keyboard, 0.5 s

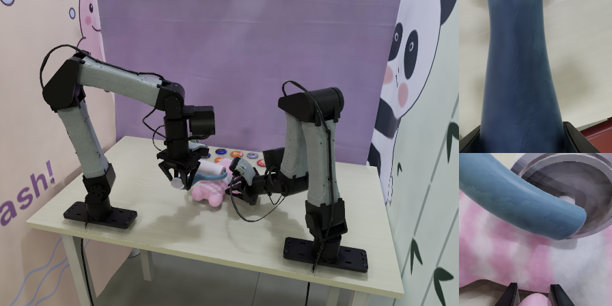R 7 632 925, -82 40 40, 31 -27 91, 20. L -127 542 822, 3 100 -2, 85 -4 -53, 44. Camera 666, 0 48 88, 100 -1 0

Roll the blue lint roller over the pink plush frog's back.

R> a1 f1 s2 k1 q1 x6 L> a23 f11 s35 e2 x7
